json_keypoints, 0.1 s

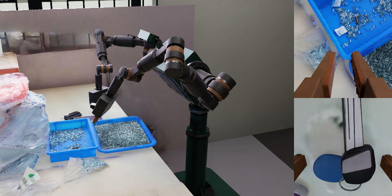R 503 -380 12, 1 0 -100, -87 -50 -1, 72. L 657 164 198, 41 -28 -87, -60 -80 -3, 14. Base. Head 0 62. Camera 982 1605 840, -35 -87 -34, -93 38 0
{"right": {"points": [501.8, -380.0, 132.3, 543.2, -357.2, 12.8, 463.3, -402.8, 11.8]}, "left": {"points": [607.2, 197.3, 301.7, 646.3, 150.3, 197.0, 667.0, 177.6, 198.1]}, "base": [0.0, 0.0, 0.000], "head": [0.000, 1.082]}

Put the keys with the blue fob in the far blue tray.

{"right": {"points": [501.6, -380.1, 132.2, 539.9, -358.9, 12.6, 465.5, -401.2, 11.8]}, "left": {"points": [607.3, 197.3, 301.6, 646.2, 150.3, 196.8, 667.0, 177.7, 197.9]}, "base": [0.0, 0.0, 0.001], "head": [0.000, 1.080]}
